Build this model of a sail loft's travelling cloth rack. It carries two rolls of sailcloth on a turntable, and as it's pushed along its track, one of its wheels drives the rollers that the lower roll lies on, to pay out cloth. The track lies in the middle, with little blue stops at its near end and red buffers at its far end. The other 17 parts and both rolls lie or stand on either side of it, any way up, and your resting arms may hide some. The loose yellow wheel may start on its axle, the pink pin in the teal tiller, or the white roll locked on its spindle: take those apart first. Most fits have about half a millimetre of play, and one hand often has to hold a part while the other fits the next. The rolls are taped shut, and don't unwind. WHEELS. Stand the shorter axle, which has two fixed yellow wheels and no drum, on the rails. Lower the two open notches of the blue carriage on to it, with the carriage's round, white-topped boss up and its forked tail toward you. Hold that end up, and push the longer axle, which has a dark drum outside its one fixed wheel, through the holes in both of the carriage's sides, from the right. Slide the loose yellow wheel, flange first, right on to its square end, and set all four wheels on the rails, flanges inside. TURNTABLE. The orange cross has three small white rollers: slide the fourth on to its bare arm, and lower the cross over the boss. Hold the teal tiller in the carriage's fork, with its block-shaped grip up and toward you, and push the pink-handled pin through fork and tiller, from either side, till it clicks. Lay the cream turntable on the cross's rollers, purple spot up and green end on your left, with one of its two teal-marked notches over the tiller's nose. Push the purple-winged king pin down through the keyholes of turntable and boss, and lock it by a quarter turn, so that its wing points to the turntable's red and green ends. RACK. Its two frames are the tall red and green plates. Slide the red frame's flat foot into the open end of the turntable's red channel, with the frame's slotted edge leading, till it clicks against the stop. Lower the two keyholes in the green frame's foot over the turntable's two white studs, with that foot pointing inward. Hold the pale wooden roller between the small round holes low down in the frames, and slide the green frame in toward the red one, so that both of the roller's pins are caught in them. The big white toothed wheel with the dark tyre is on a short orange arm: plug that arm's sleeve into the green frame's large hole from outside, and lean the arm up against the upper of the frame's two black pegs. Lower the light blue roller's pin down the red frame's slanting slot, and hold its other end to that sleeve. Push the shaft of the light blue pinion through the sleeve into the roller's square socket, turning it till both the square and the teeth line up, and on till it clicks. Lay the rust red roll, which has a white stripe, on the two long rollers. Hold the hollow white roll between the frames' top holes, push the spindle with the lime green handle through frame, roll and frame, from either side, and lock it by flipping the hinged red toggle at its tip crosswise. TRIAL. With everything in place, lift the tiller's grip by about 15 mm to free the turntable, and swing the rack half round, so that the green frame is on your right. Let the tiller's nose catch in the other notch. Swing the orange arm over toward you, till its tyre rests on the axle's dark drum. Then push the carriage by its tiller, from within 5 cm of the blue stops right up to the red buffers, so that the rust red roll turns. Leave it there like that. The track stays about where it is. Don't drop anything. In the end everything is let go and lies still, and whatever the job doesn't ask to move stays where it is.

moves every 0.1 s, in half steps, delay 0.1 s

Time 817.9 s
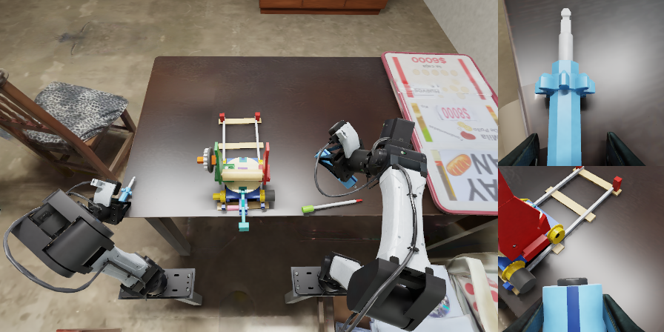C559 R552649349442564551569506572036 L396705338520573565597496475044

L496496502
L496496502
L496496502
L496496502
L496496502
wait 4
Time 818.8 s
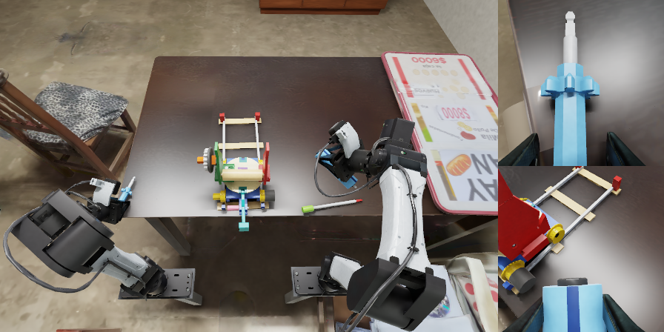C559 R552649349442564551569506572036 L396705338519573566597497475044

hold
R489492513500494502490 L502500498500500500460
R477484523502488504490 L502500498500500500460
R445466556506474506490 L502500498500500500478
R417446585511460509490 L502500498500500500484
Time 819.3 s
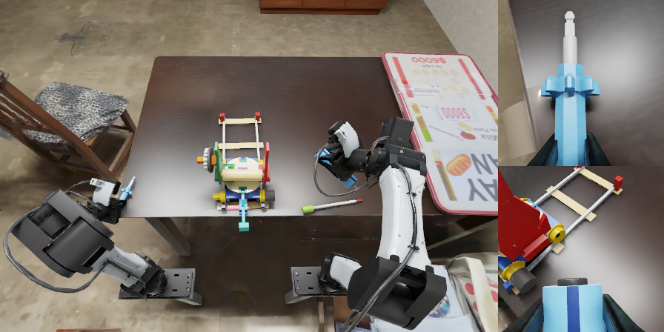C559 R550649350440564548567507574036 L396705338519573566597497475017

R388436601513452513490 L502500498500500500484
R374436602515450519490 L502500498500500500484
R363446587513452521490 L500484500
R359454577511452521490 L500468502
